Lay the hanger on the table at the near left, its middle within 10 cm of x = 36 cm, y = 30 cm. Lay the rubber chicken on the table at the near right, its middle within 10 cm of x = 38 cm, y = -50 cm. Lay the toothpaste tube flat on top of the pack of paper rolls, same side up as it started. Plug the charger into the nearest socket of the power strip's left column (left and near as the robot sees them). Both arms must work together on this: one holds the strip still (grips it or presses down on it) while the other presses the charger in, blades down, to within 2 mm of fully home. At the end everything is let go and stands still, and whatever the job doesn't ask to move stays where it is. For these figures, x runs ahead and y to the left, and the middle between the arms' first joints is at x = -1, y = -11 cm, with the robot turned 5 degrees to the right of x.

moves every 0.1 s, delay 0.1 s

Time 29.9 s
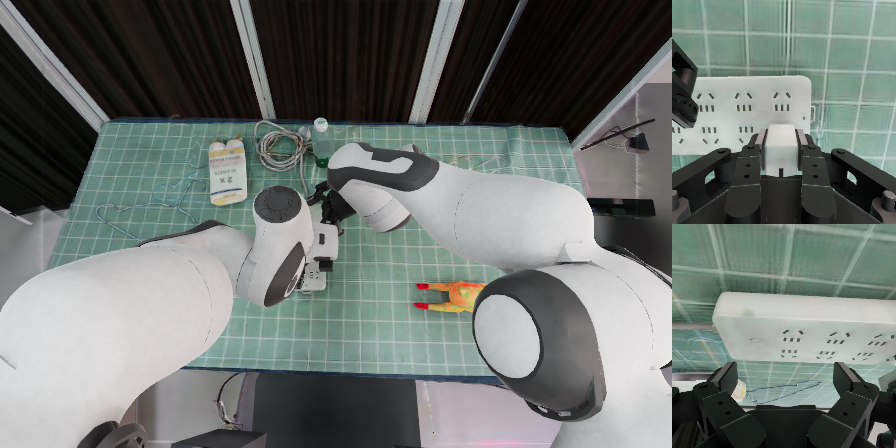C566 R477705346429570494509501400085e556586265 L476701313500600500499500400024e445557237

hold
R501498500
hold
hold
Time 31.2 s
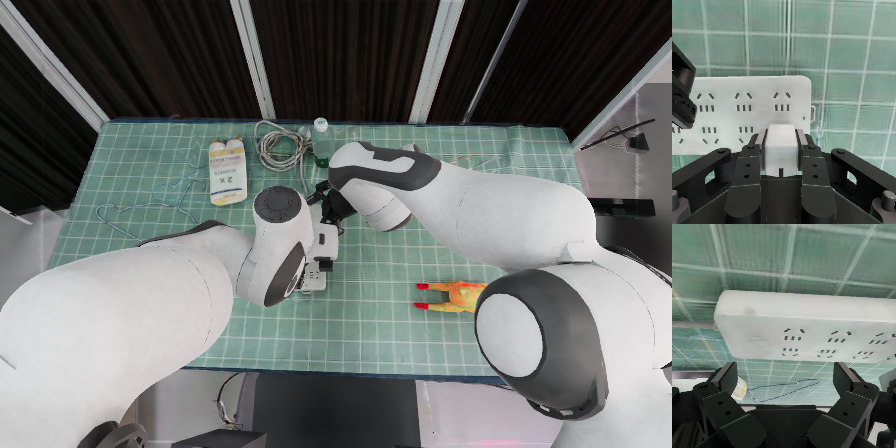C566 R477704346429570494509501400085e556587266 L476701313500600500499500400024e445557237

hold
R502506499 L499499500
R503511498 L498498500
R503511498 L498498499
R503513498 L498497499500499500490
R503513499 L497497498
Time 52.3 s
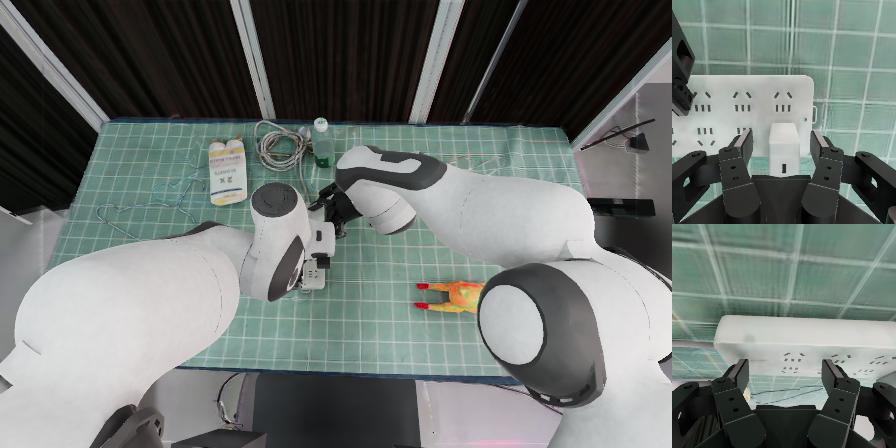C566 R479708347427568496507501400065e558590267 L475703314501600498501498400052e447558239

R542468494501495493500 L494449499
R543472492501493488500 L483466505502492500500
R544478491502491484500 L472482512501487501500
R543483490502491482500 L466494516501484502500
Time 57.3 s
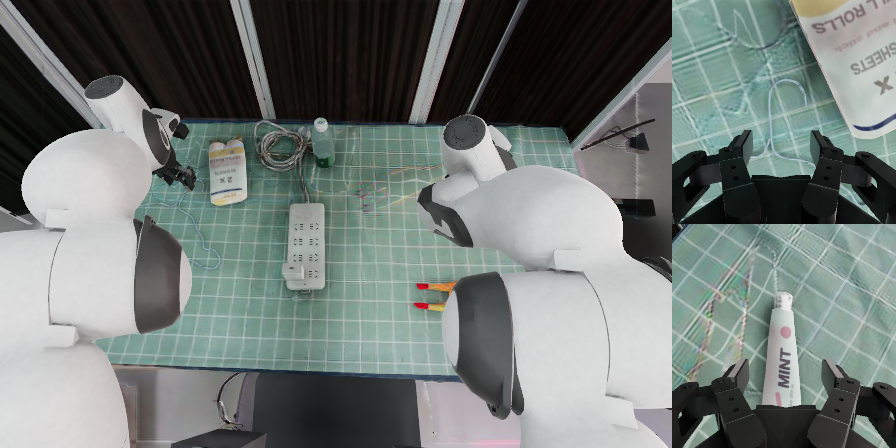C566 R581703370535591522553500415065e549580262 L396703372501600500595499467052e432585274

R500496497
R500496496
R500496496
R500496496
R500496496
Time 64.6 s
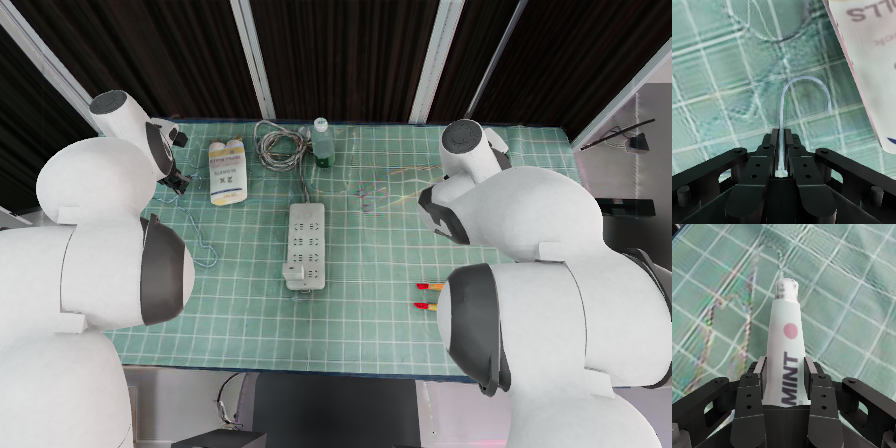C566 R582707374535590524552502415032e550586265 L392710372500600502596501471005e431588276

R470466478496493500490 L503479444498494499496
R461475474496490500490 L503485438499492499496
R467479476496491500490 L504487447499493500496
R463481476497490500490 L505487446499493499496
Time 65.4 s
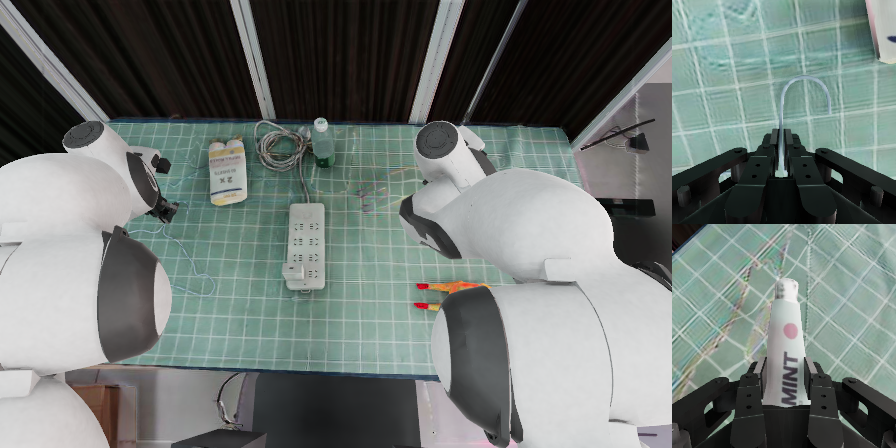C566 R564700368532591528564501424032e545576258 L389707348499600500599501484005e433574265

R462481478500492500490 L506486447501492498496
R458481476501491500490 L506487443501491498496
R465482479500493500490 L507488451501493498496
R463481478500492500490 L508488450500493498496
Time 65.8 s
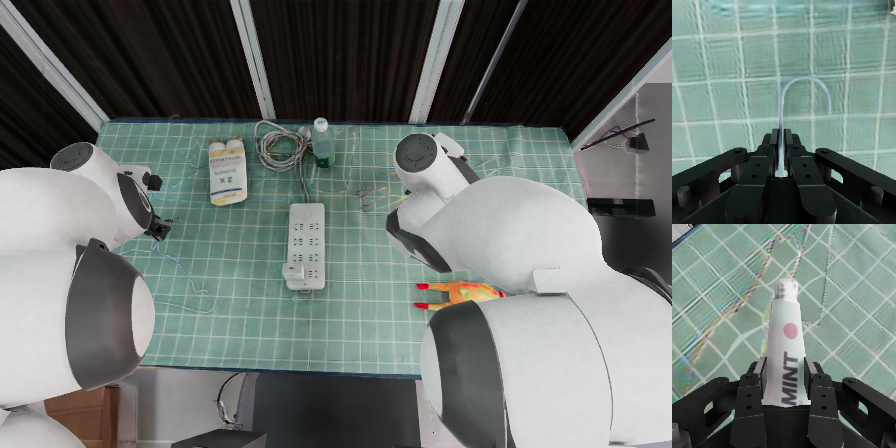C566 R553700364529591531571501430032e542574255 L387706336499600500600501491005e432568260

R462481478501492499490 L508489450501493498496
R458481477501491499490 L507490447501492498496
R467481480501493499490 L508491455500494498496
R466481479500492499490 L509496463500496498496
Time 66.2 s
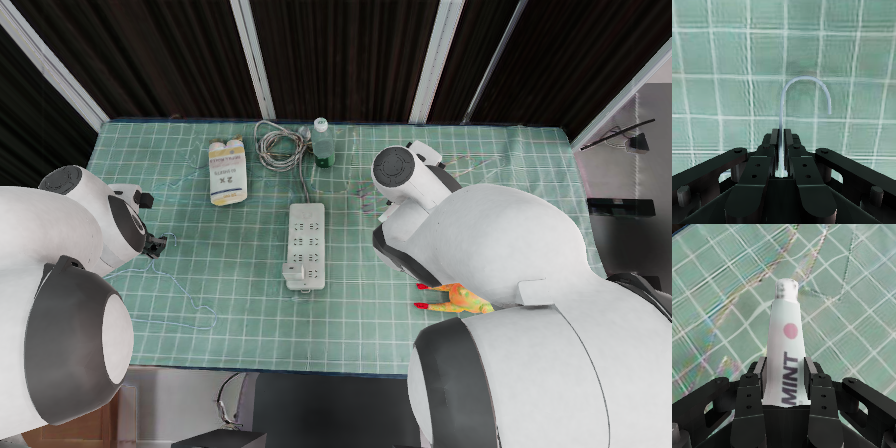C566 R541700360527590534577501436032e539572252 L386706324498600501600502499005e431564254

R465481479501492499490 L510500472500497498496
R461481478501491499490 L509505477
R469481481501493500490 L509504482
R467481481501493499490 L510507487
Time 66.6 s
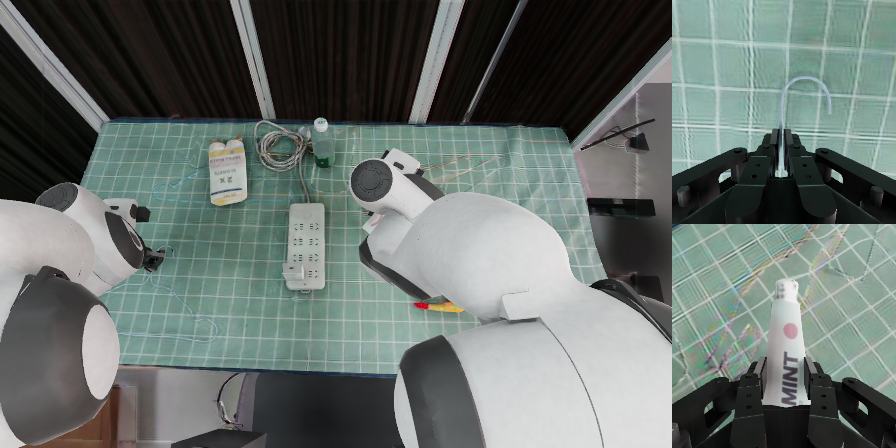C566 R530699356524590537582501443032e535570250 L386708317498600500600502502005e431562252

R465481481501492499490 L509510491
R460481480501491499490 L507513493
R468482483501493499490 L504512494
R466482485501492499490 L502513494
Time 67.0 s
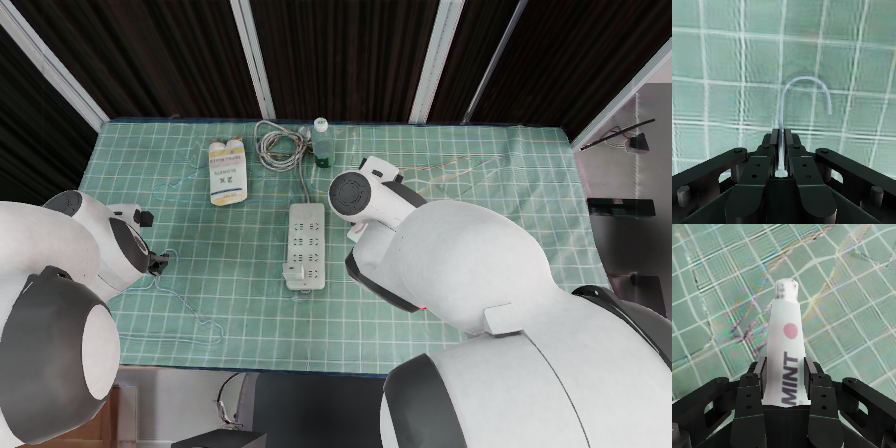C566 R518699352521590539587502451032e532569248 L388710316500600501600500503005e431562252

R464481488501491499490 L501513494
R459481489501490499490 L502513496
R455481493502489499490 L502509497
R453481498502489499490 L501506498
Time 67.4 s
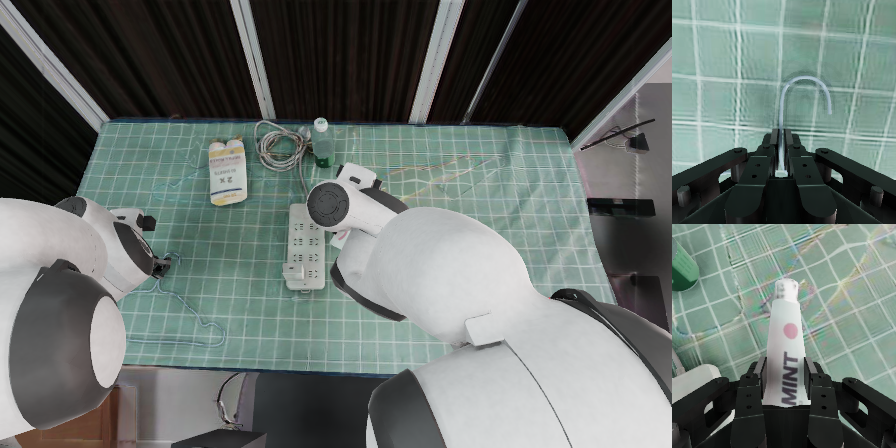C566 R507699349517590541591502459032e530569246 L388713315500600501600500504005e430564254

R453481504502489499490 L501503499
R454481513502488498490
R454483519502488497490
R455487524502488497490
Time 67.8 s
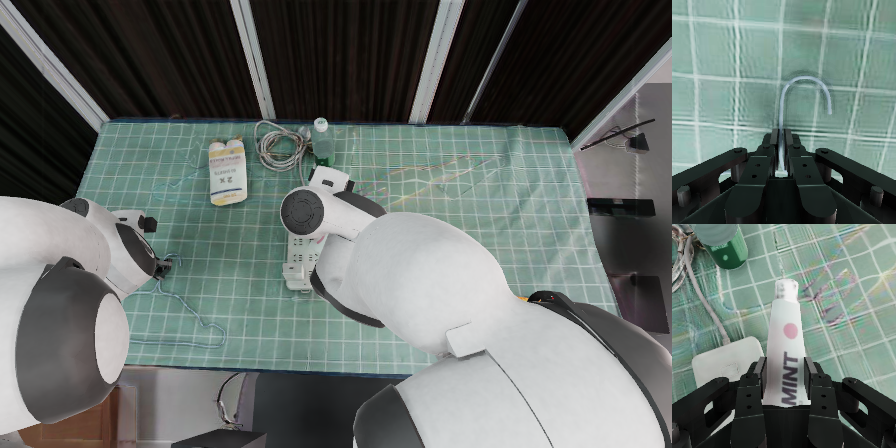C566 R492697348511589544595504469032e527569246 L388714315499600500600500503005e431564255

R468491521501491496490
R467494523501492496490
R465494525501491496490
R458493528501490497490
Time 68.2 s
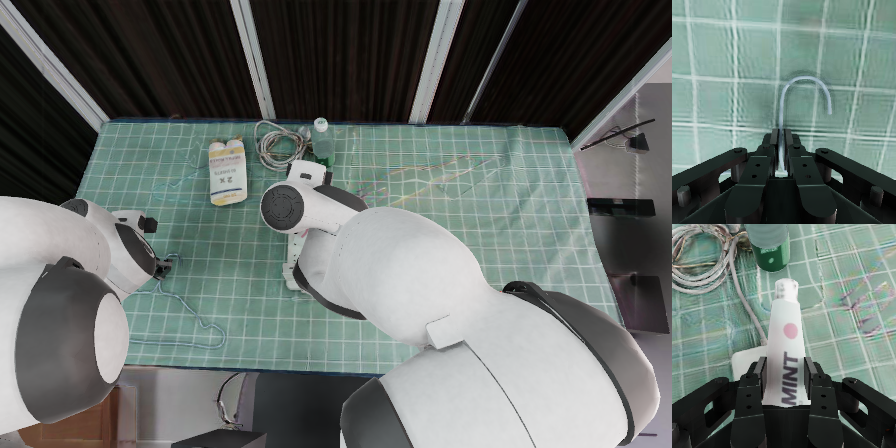C566 R482696353507588547598504479032e525572248 L389714315500600501600500502005e430565255

R465492524500492497490
R463492524500493497490
R462491525500492497490
R457491528500491498490
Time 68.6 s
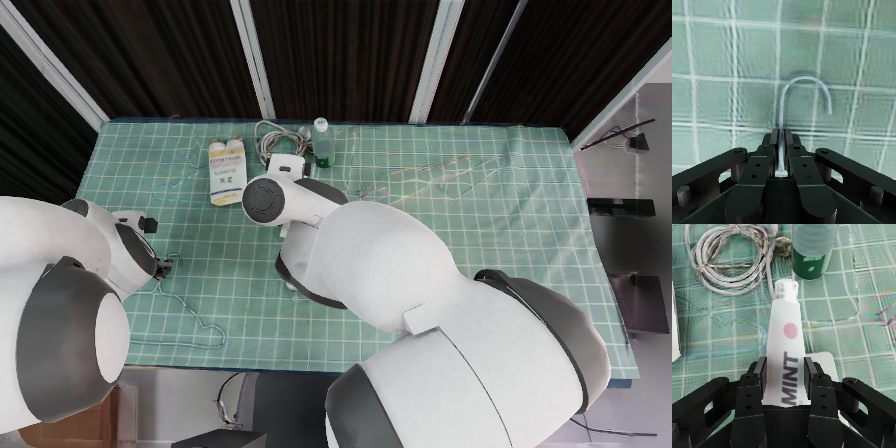C566 R471696358503587548599503488032e522577252 L389715315500600501600500502005e430565255

R465491524499493498490
R464491525499492498490
R462491526499491498490
R457491528500490498490
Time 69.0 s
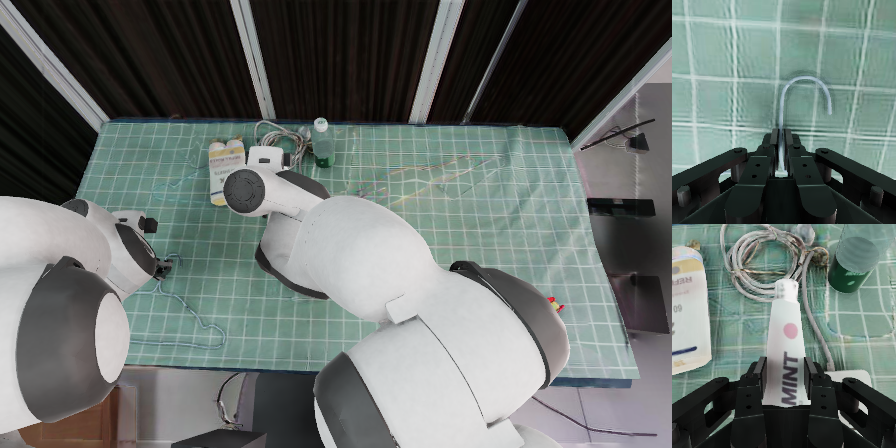C566 R461696363500587549600502497032e519582255 L389715315500600501600500502005e430565255

R465491524499493499490
R463491524499493499490
R461491525499492499490
R456490527499490498490
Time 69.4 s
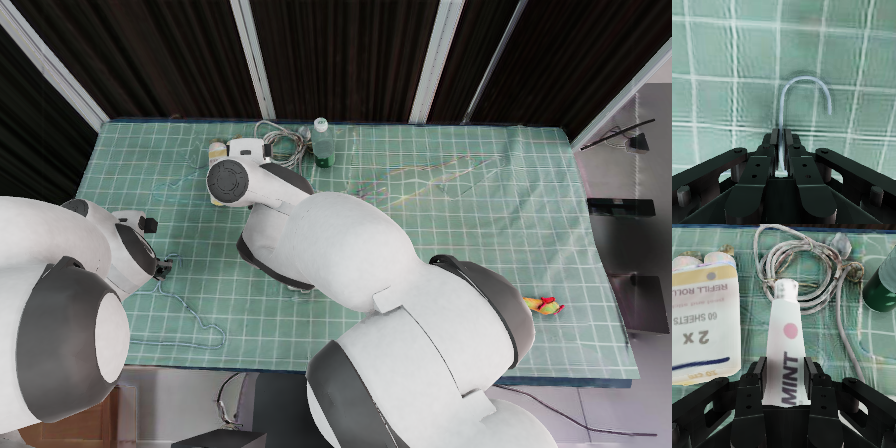C566 R450696369496587550600502505032e517589259 L389715315500600501600500502005e430565255

R464490523499492499490
R461490524499492499490
R459490526499491499490
R456489527499490499490
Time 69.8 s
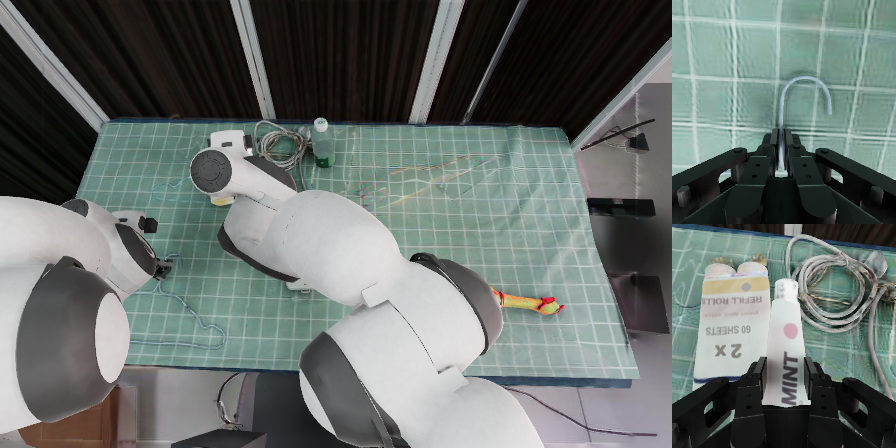C566 R440696374493586550599500514032e514598262 L389715315500600501600500502005e430565255

R462489523499492500490
R466493522499494500490
R470497520499495500490
R472497518499495500490
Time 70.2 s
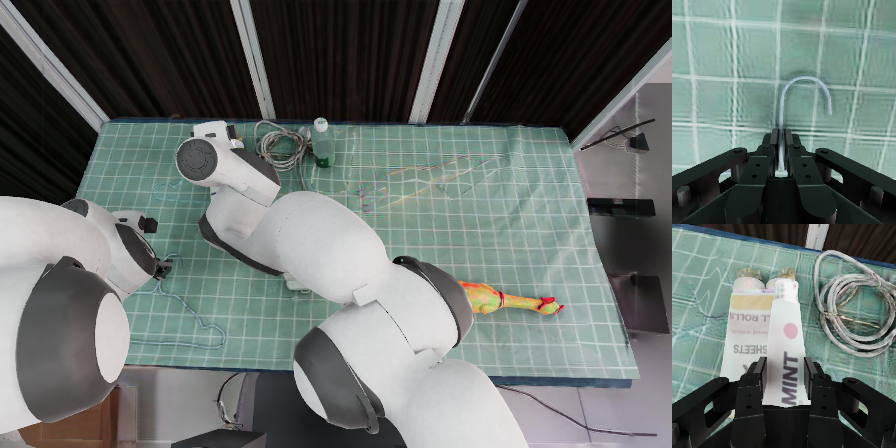C566 R431696379490586550598500521032e511608265 L389715315500600501600500502005e430565255

R476495514499496500490
R481496511498497500490
R486497509
R488497507
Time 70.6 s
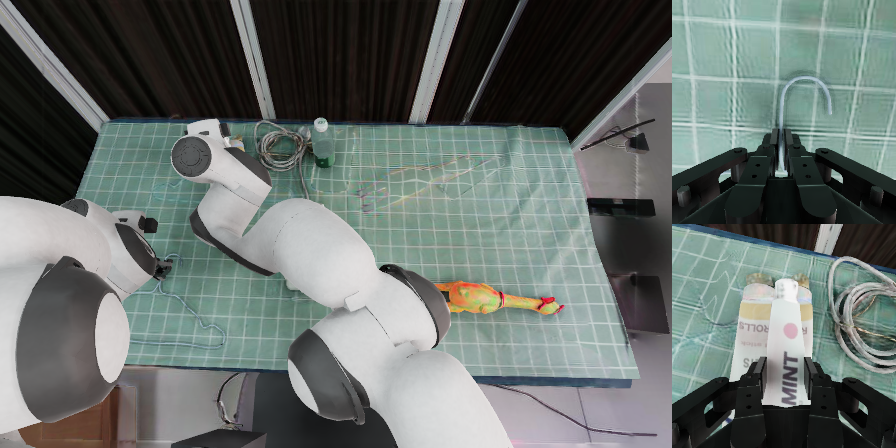C566 R426699383489586550597499524032e508619266 L389715315500600501600500502005e430565255

R489496506
R490496504
R491495502
R491496500
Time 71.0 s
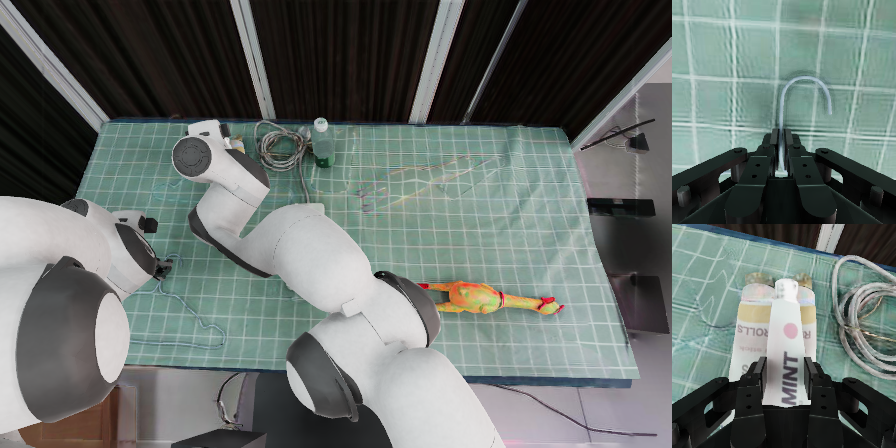C566 R426702385489586550597499523032e507626266 L389715315500600500600500502005e430565255

R492495499
R492494499
R493493498498498501490
R493492498498498501490
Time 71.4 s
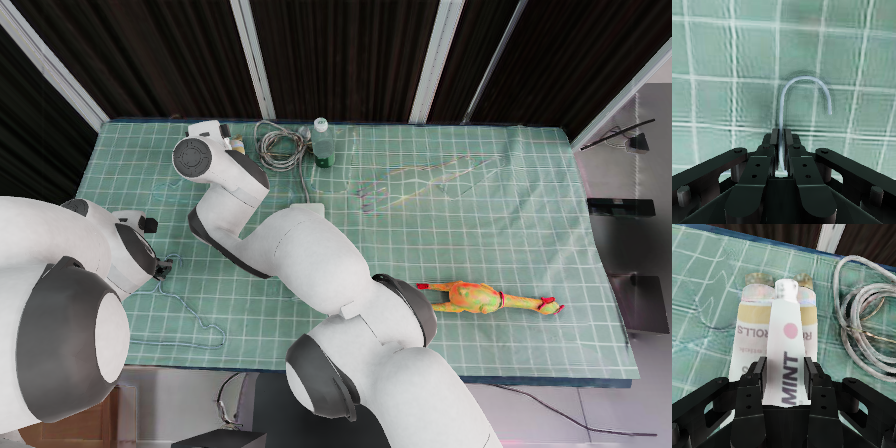C566 R425703385489586551597499523032e506628265 L389715315500600500600500502005e430565255

R493492498497498501490
R493492498497498501490
R493492498497498501490
R493492497498498500490
R493492497498498500490
R494493497
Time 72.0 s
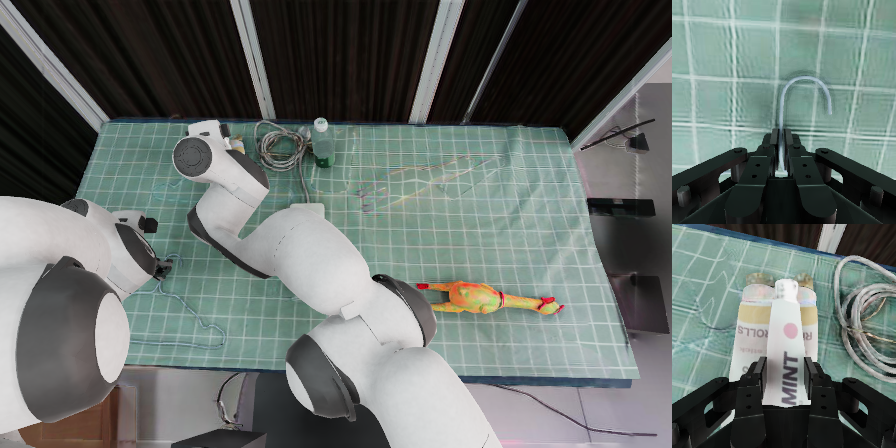C566 R425703386489586550597499524032e506629265 L389715315500600500600500502005e430565255

R494493497
R494493498
R494493498
R494493498
R495493498
R495493498
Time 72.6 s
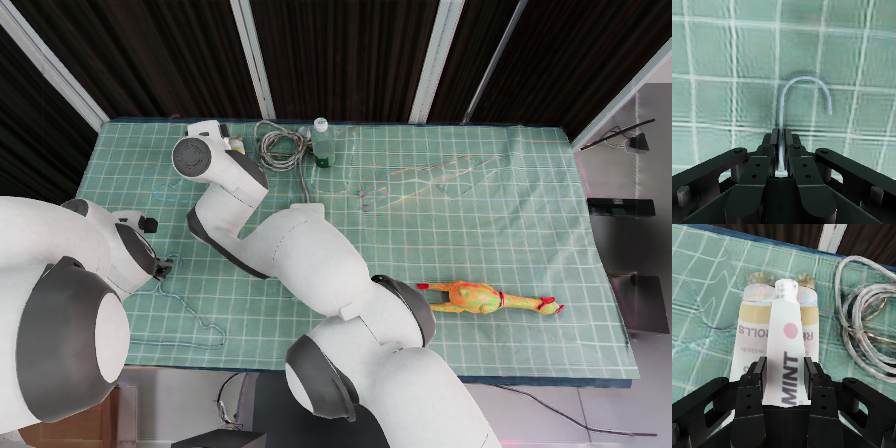C566 R425703385488586550597499524032e506629265 L389715315500600500600500502005e430565255

R495493498
R496494498
R497494499
R497494499
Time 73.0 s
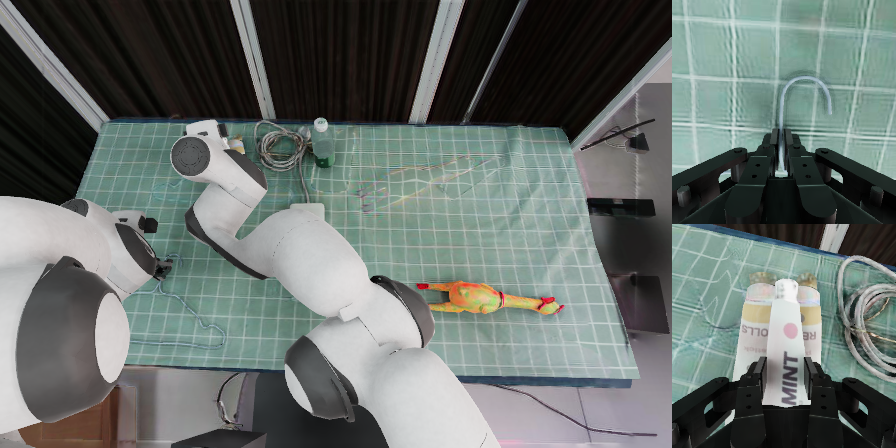C566 R424703385488586550597499524032e506629265 L389715315500600500600500502005e430565255

R498494499
R498494499
R498494499
R498494499
R498494499
R498494499
R498494499
R498495499
R499496500
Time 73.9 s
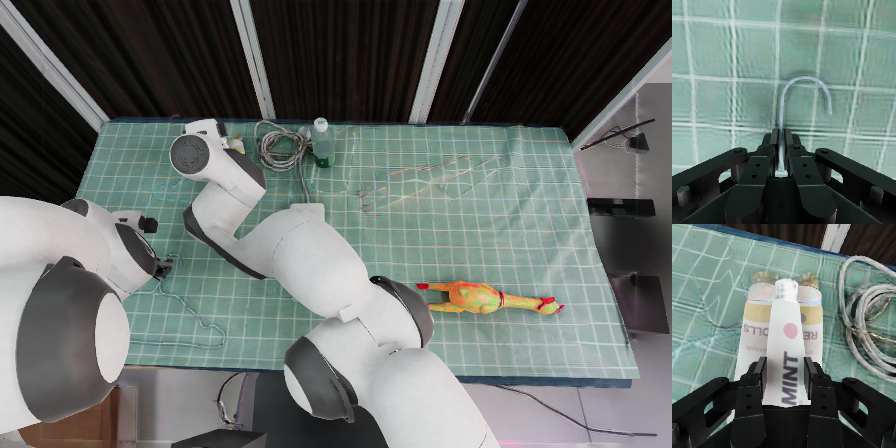C566 R424702385488586549597499525032e505629265 L389715315500600500600500502005e430565255

R500497500
hold
hold
hold
R501497501499500500534 L500497500500500500536
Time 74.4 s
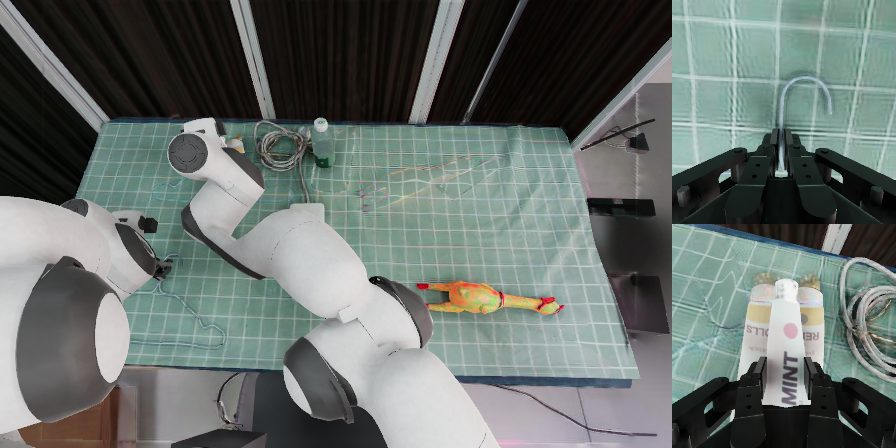C566 R423701385488586549597499525032e505629265 L389715315500600500600500502005e430565255

R501494501499500500534 L500495500500500500536
R501483501500500500534 L500485500500500500536
R501475501500500500525 L501475500500500500524
R503460494500500500513 L503458500500501500513
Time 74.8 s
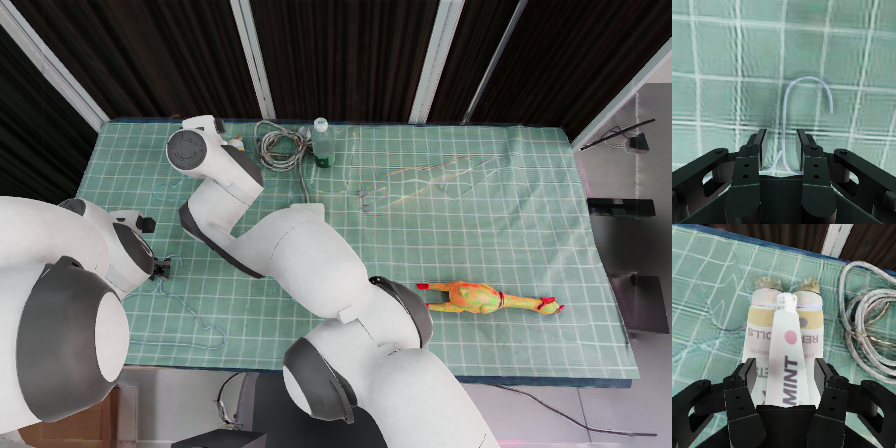C566 R423699385487586549597500525059e505628265 L387714315500600500600500503033e430564254

R506448487 L507443500
R510442476 L510432499
R515441466497501499500 L512428496502500497500
R517460468497502498500 L514448493503500496500
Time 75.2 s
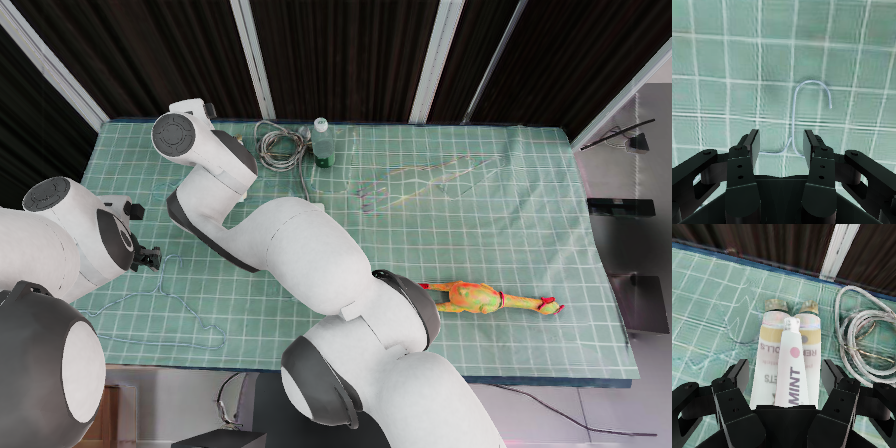C566 R421684385486585551596500526065e506619264 L385700317497600498600503502040e430559246

R517480474497502498500 L515470490503500496500
R517498481497502498500 L514489489502500497500
R515509487497502499500 L512499489
R513511490 L510502492
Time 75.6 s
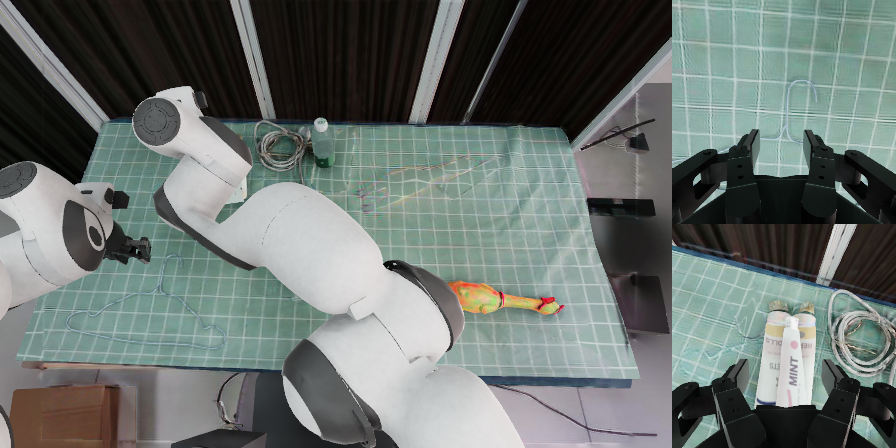C566 R422674380487586550596499527065e509605262 L386689317501600501600499503040e424553234

R511507492 L508501494
R509503493 L506500496
R507501494 L505499496
R507501494 L505499496
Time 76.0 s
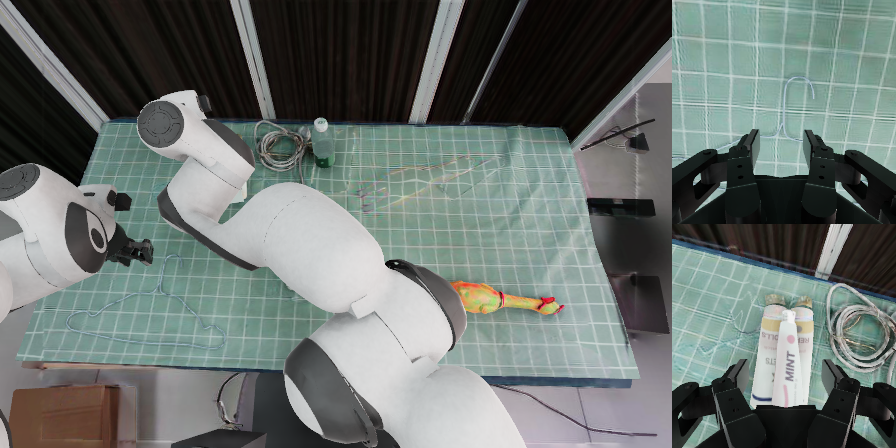C566 R423676379487587549596499526065e509604262 L387690316501600500600499503040e424553234

R507503493 L505499496
R507505492 L505499496
R506507492 L505499496
R506508492 L505499496
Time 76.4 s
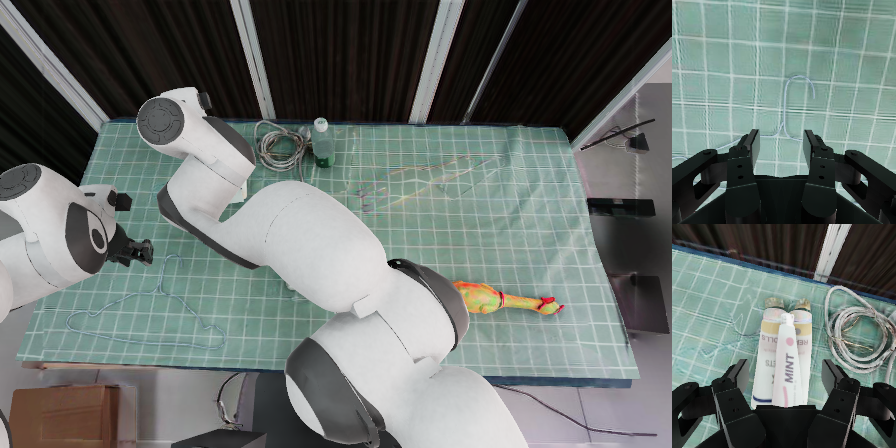C566 R424675380487586549597500526065e509604262 L387690316500600500600500503040e424553233

R506508492 L505498498
R506507492 L503498499
R506507492 L502498500
R506507492 L501498500
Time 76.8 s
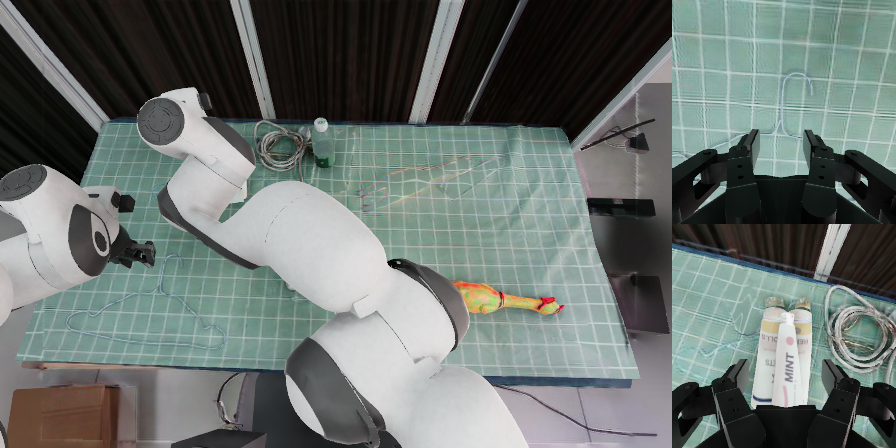C566 R424675380487586549597500526065e509603262 L388690315500600499600500503040e424553233

R506507492
R506507492
R506507493
R506507493
R505508493
